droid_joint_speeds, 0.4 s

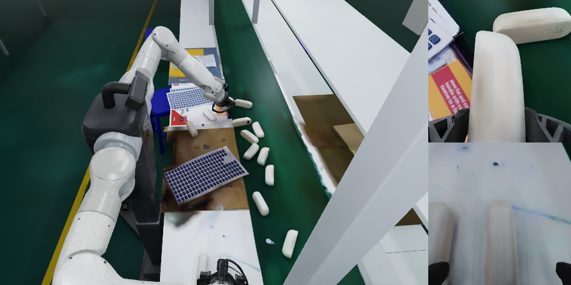R joints -13 6 -12 -93 36 -11 65, 292 -380 69, 10 59 -80, 99 -17 0, 82. L joints 132 24 -96 -104 -153 -15 50, 396 519 69, 34 50 -80, 83 -56 0, 37. Camera 245 -683 995, 5 70 -71, 100 -7 0

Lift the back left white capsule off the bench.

[0.00, 0.00, 0.00, 0.00, 0.00, 0.00, 0.00, 0.00, -0.07, -0.05, 0.05, -0.01, 0.07, 0.04, -0.06, 0.72]
